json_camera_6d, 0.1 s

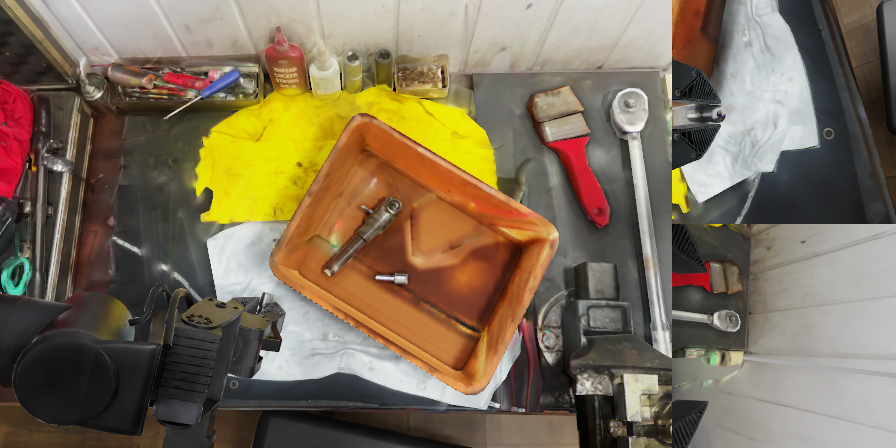R 457 -58 672, -1 -64 77, 100 -6 -4, 103. L -94 111 810, 16 -9 98, -95 -27 13, 19. Camera 866, -4 -28 -96
{"right": {"position": [0.457, -0.058, 0.672], "rotation": [-0.076, -0.765, -0.640, 0.997, -0.062, -0.044], "gripper": 0.103}, "left": {"position": [-0.094, 0.111, 0.810], "rotation": [-0.255, 0.959, 0.125, -0.954, -0.271, 0.131], "gripper": 0.019}}

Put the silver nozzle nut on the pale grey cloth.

{"right": {"position": [0.457, -0.058, 0.672], "rotation": [-0.076, -0.765, -0.640, 0.997, -0.062, -0.044], "gripper": 0.103}, "left": {"position": [-0.094, 0.117, 0.825], "rotation": [-0.254, 0.960, 0.119, -0.954, -0.269, 0.129], "gripper": 0.007}}
